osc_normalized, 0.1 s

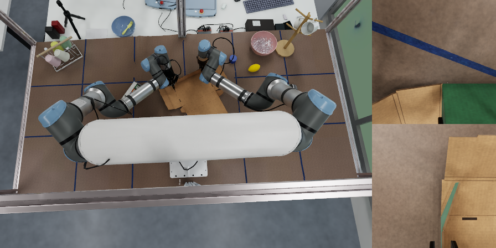R 659 -134 60, 0 0 -100, -92 -39 0, 23. L 528 86 48, -49 -21 -84, 40 -92 0, 4. Camera -148 13 1628, 24 0 -97, -5 -100 -1

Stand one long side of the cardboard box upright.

[0.008, -0.019, 0.097, 0.000, 0.000, 0.000, 0.17, 0.000, 0.000, 0.000, 0.000, 0.000, 0.000, 1.00]
